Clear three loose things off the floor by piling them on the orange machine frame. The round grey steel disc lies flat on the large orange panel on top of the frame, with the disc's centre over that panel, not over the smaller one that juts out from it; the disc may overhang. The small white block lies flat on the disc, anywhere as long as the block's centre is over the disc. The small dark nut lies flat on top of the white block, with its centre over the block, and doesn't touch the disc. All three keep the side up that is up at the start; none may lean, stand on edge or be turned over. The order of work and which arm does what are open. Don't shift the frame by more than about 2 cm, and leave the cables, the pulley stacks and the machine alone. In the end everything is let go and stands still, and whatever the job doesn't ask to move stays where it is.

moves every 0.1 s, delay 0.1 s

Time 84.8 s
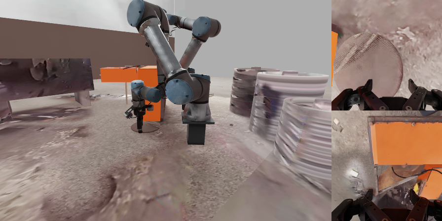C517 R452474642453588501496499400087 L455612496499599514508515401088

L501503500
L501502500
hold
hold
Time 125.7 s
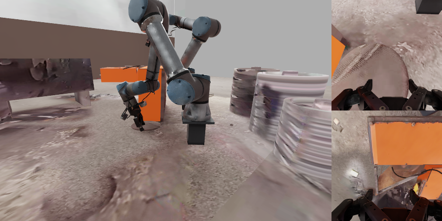C517 R452474642453588501496499400087 L460611500536593505505503400088

L498498506501500496500
L498498506502499496500
L499497506502499496500
L499497506502499497500
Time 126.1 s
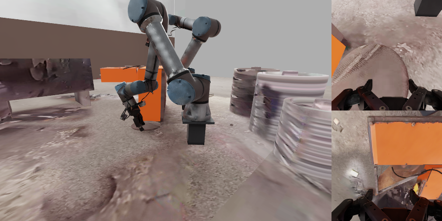C517 R452474642453588501496499400087 L460611500540592504505502400088

L499497506
L499498506
L498498506
L498498506
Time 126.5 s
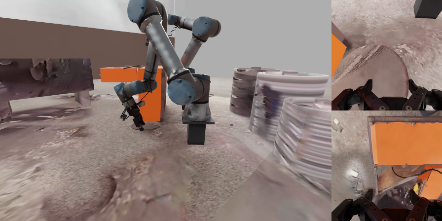C517 R452474642453588501496499400087 L460611500541591505506502400088

L498498506
L498498506
L498498506
L498498506
L499497506503500500500
L499497506504500500500
L499496507505500499500
L499496507505500499500
L499495507505500499500
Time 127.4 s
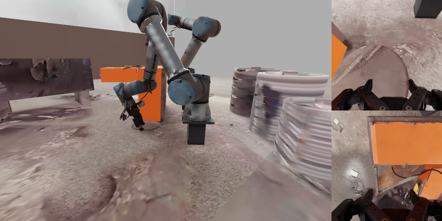C517 R452474642453588501496499400087 L460611500542591506506504400088

L499495507505500499500
L499495506505500499500
L498495506506500499500
L498495506506500499500
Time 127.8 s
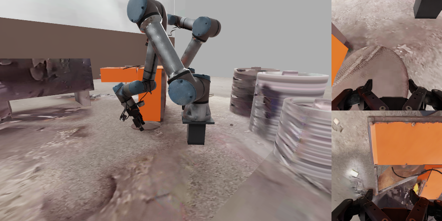C517 R452474642453588501496499400087 L460610500543590508505506400088

L498495506506500499500
L498495506505500499500
L498495506505500499500
L498495506505500499500
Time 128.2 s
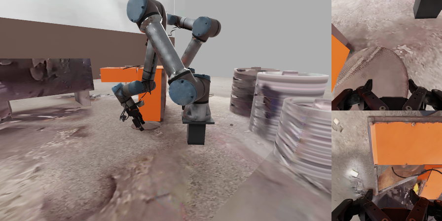C517 R452474642453588501496499400087 L460610500544589511505510401088

L498495506505500499500
L498495506505500499500
L498495506505500499500
L498495506505500499500
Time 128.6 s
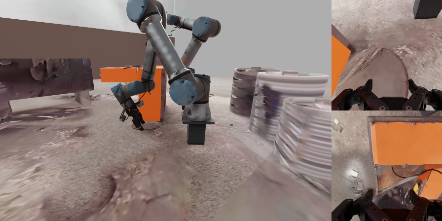C517 R452474642453588501496499400087 L460609500545588513505512401088

L498495506505500499500
L498495506506500499500
L498495506506500499500
L498495506506500499500
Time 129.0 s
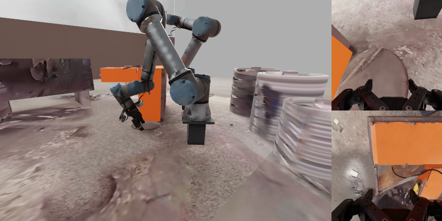C517 R452474642453588501496499400087 L460609500546587516505515401088

L498495506505500499500
L498495506505500499500
L499495506505500499500
L499495506505500499500
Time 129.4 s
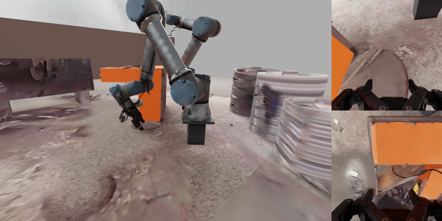C517 R452474642453588501496499400087 L460608500547586519505518402088

L499495505505500499500
L498495505505500499500
L498496505504500499500
L498496505504500499500
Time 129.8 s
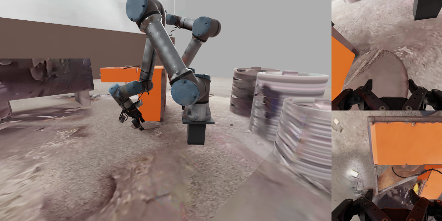C517 R452474642453588501496499400087 L460607500548585521505521402088

L498497505
L499498505
L499498505
L499498505
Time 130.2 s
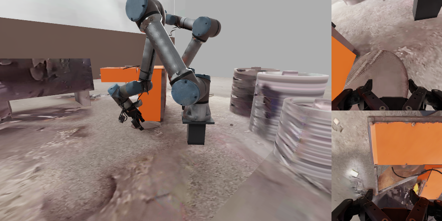C517 R452474642453588501496499400087 L460607500548585522505523403088

L498498505
L498498505
L498497505
L498496505503500500500
L499495504504500500500
L499494504505501500500
L499494504506501500500
L499494504506501500500
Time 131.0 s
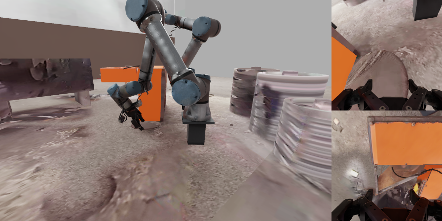C517 R452474642453588501496499400087 L460607500548584524505525403088

L499494504506501500500
L499494504506500500500
L499494504506500500500
L500494504505500500500
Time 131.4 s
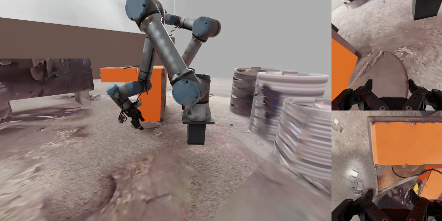C517 R452474642453588501496499400087 L460606500549583527504528404088

L499494504505500500500
L499494504505501500500
L499494504506501500500
L500494504506501500500
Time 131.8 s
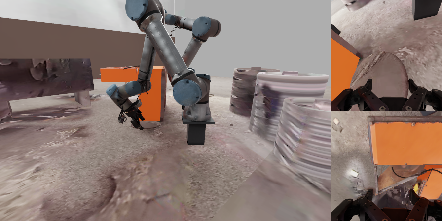C517 R452474642453588501496499400087 L460605500549582529504532405088

L499493504506501500500
L499493504506501500500
L499493503506500500500
L499494503506500500500
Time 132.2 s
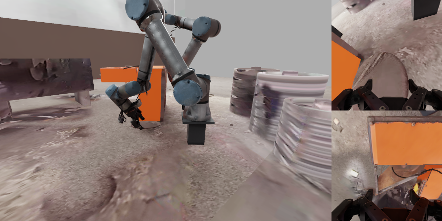C517 R452474642453588501496499400087 L460604500549581532503535406088

L499494503505500500500
L500494503505501500500
L500494503505501500500
L500494503505501500500
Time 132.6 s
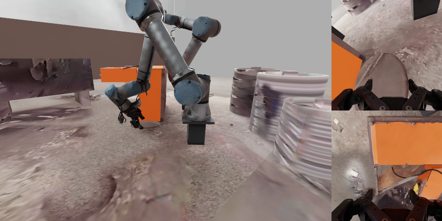C517 R452474642453588501496499400087 L460603501550580535502539408088

L500495503504500500500
L499496503503500500500
L499497503
L499497503
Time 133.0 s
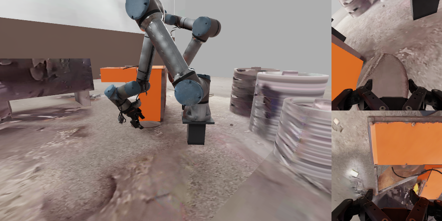C517 R452474642453588501496499400087 L461603501550579536502541409088

L499497503
L499497503
L499497503
L499497503
L499497503503500500500
L499496503504500500500
L499495503505500500500
L499495503506501500500
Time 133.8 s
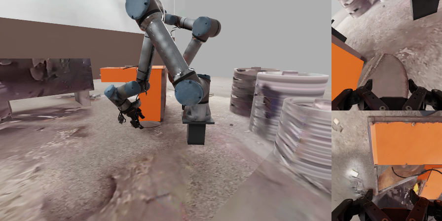C517 R452474642453588501496499400087 L461602501550578538502542409088

L500494503506501500500
L500494503506501500500
L500494502506501500500
L499494502506501500500
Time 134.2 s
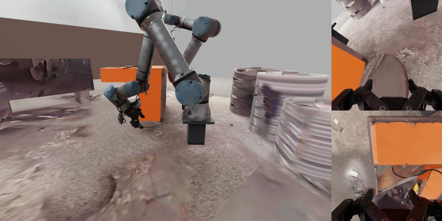C517 R452474642453588501496499400087 L461601501550576540501546411088

L499494502506501500500
L499495502506500500500
L499495502506500500500
L499495502506500500500
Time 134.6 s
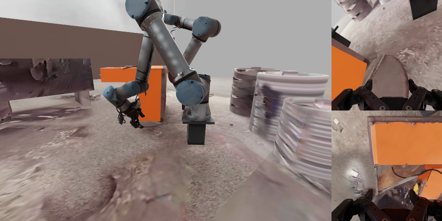C517 R452474642453588501496499400087 L461600501551575543500550413088

L500495502506501500500
L500495502506501500500
L500495502506501500500
L499495502506501500500
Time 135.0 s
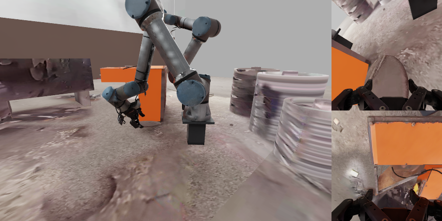C517 R452474642453588501496499400087 L461600500551573546500554416088

L499494502506501500500
L499494502506501500500
L499494502506500500500
L499495502506500500500
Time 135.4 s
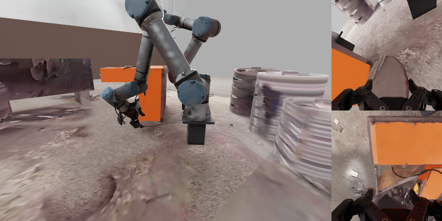C517 R452474642453588501496499400087 L461599500551571549499557418088

L499496502505500500500
L499497502504500500500
L499497502
L499498502
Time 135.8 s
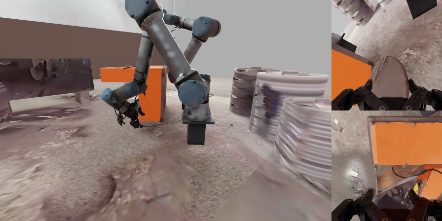C517 R452474642453588501496499400087 L461598500552569551499560420088

L499498502
L499498502
L499498502
L499499502
L499498502502500500500
L499497502503500500500
L499496502504500500500
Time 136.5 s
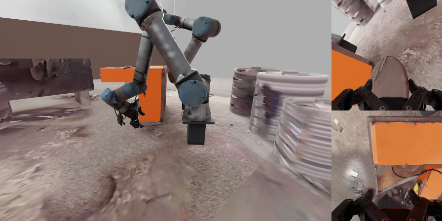C517 R452474642453588501496499400087 L461598500552568552499561421088

L499496502505500500500
L499495502506500500500
L499495502506500500500
L499495502507500500500
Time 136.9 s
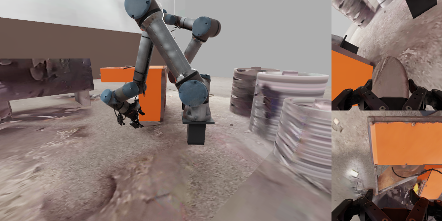C517 R452474642453588501496499400087 L461597500552566554499564423088

L499495502507500500500
L499496501507500500500
L499496501506500500500
L499496501506501500500
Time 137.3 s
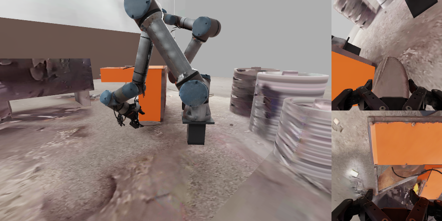C517 R452474642453588501496499400087 L461596500552564557499568426088

L499495501506501500500
L499495501506501500500
L499495501506500500500
L499496501506500500500
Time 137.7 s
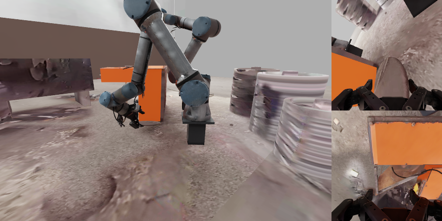C517 R452474642453588501496499400087 L461596500552561560498571429088

L499496501506500500500
L499496501506500500500
L499496501506500500500
L499496501505500500500
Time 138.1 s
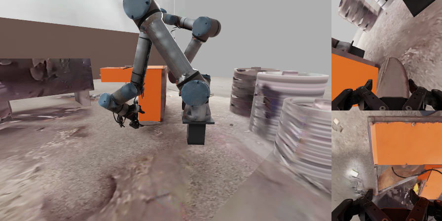C517 R452474642453588501496499400087 L461595500552558562498574433088

L498497502504500500500
L498498502
L498498502
L499499501
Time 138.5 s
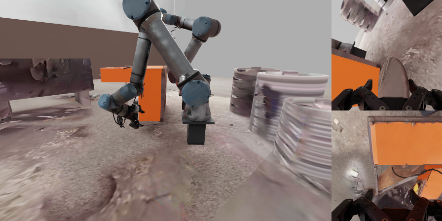C517 R452474642453588501496499400087 L461594500553556564498576435088

L499499501
hold
L499499501
L499498501503499500500
L499497502506498501500
L498497502509497502500
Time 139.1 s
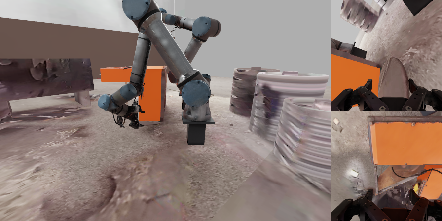C517 R452474642453588501496499400087 L461594500552555565498577436088

L498496502511496502500
L499496501511495502500
L499496501512495502500
L499496501512495502500
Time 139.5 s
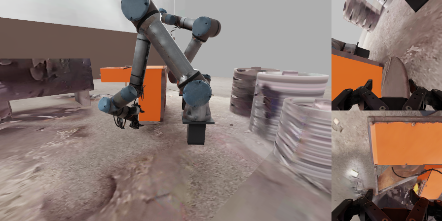C517 R452474642453588501496499400087 L461594500550551570498581442088

L498496501512496502500
L498497501512496502500
L498497501512496502500
L499497501509496502460
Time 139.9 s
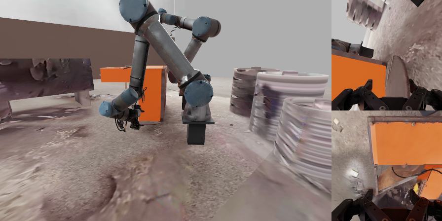C517 R452474642453588501496499400087 L461593500546545577499587450088

L499498501506497501460
L500498501504498501460
hold
L500499501501500500460
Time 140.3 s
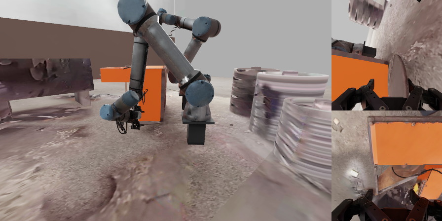C517 R452474642453588501496499400087 L460593500544541580499589455073

L499499501501500500460
L499499500500500500460
L499499500500500500460
L499499500500500500460
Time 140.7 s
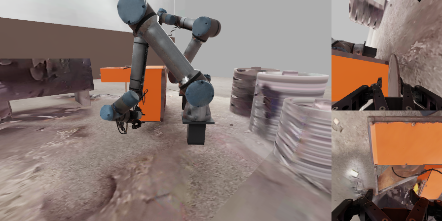C517 R452474642453588501496499400087 L461592500544540580499590456039

L499499501500500500467
L499499501500500500481
L499499501500500500491
L499499501500500500494
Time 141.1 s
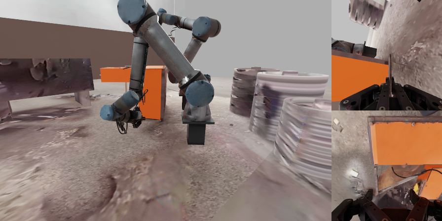C517 R452474642453588501496499400087 L461593500544540580499590456006

L499499501501500500494
L499499501501500500494
hold
hold
hold
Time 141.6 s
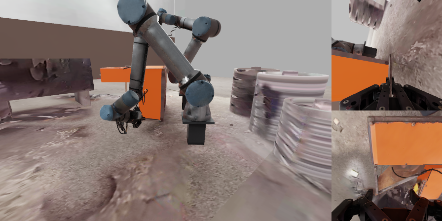C517 R452474642453588501496499400087 L461592500544540580499590456006

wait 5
L499497498
L499494496
L499488493
L498482490
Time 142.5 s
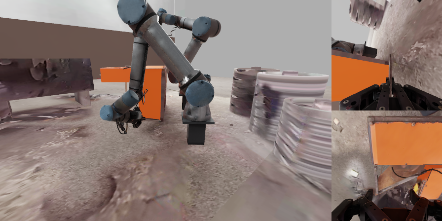C517 R452474642453588501496499400087 L461592500544539581499590456006

L498473486
L498466483
L498453479
L498443476
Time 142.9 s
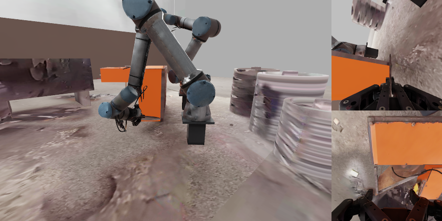C517 R452474642453588501496499400087 L461587497544539581499590456006

L498452481
L498465487
L499479492
L499489496
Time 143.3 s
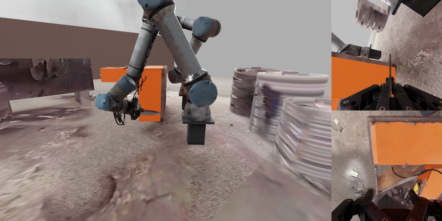C517 R452474642453588501496499400087 L460576493544539581499590456006

L499494498
L499497499
L499498500
L499498500
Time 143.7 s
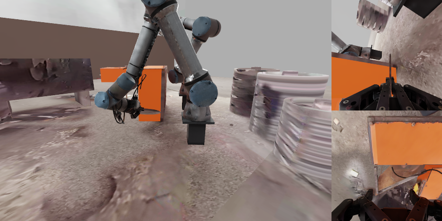C517 R452474642453588501496499400087 L460574492544539581499590456006

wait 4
L498492499501500500494
L498484498503501500494
L497471497505503499494
L496460496508504499494
L495448494510505498494
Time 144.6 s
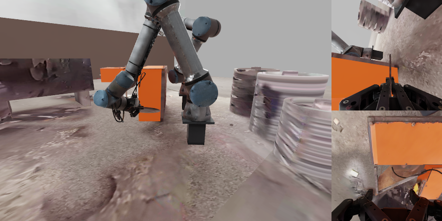C517 R452474642453588501496499400087 L460570491545538581499591458006

L495439493512506498494
L495432492513507497494
L495428492514508497494
L495426492514508497494
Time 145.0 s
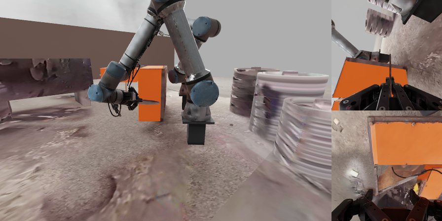C517 R452474642453588501496499400087 L459557490550530582498594467006

L495425492514508497494
L496425492515508497494
L496425492515508497494
L497425493515508497494
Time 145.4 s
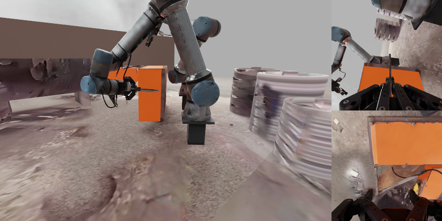C517 R452474642453588501496499400087 L457539488556519581499598478006

L497425494515508497494
L498425495514508496494
L499425496514508496494
L499429497514508496494
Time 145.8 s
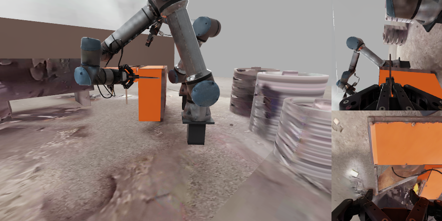C517 R452474642453588501496499400087 L457521486561507579500600491006

L500433498513508497494
L500451498510506497494
L500467499506504498494
L500482499504502499494
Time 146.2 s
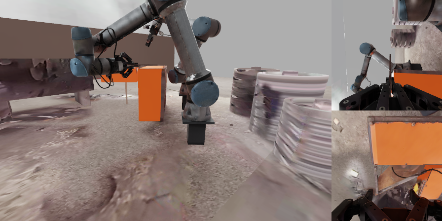C517 R452474642453588501496499400087 L456506486566498575502600501006

L500491500
L500496500
hold
hold
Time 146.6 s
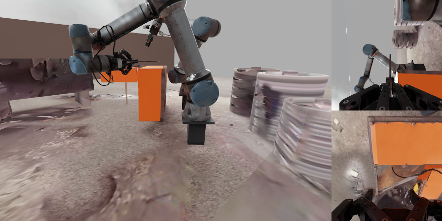C517 R452474642453588501496499400087 L456502486566496575502600503006

hold
L498502515
L495506554
L494512603
L499518645
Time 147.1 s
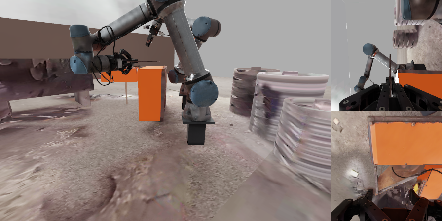C517 R452474642453588501496499400087 L456502490567495574503600504006

L502516625
L511519630
L515517606
L513513577
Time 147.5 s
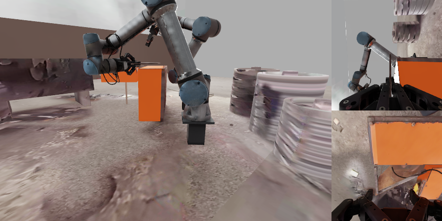C517 R452474642453588501496499400087 L455506521567495574503600504006

L510509550
L506505527
L503503513
L502502506
